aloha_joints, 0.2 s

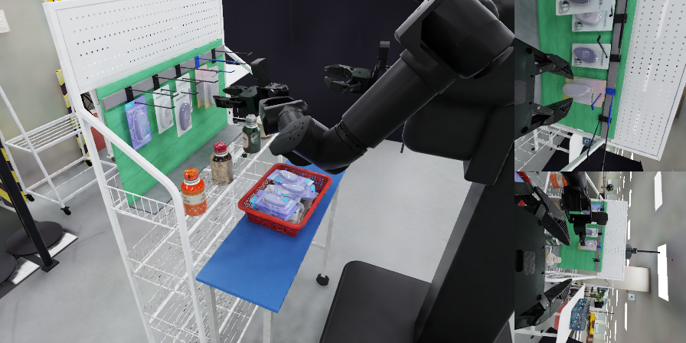R joints 57 -1 -7 -141 -3 -10 11, 340 -233 278, 99 15 7, 14 -99 9, 89. L joints -36 12 -66 -82 46 -3 48, 631 -73 216, 98 -18 -10, -17 -98 14, 50. Camera 50 872 618, 36 -76 -54, -91 -42 0
[-0.627, 0.202, -1.150, -1.428, 0.807, -0.052, 0.840, 0.56, 1.000, -0.020, -0.123, -2.468, -0.054, -0.180, 0.194, 1.00]

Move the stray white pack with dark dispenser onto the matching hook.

[-0.576, 0.260, -1.185, -1.563, 0.774, -0.046, 0.915, 0.57, 1.000, -0.020, -0.123, -2.468, -0.054, -0.180, 0.194, 1.00]
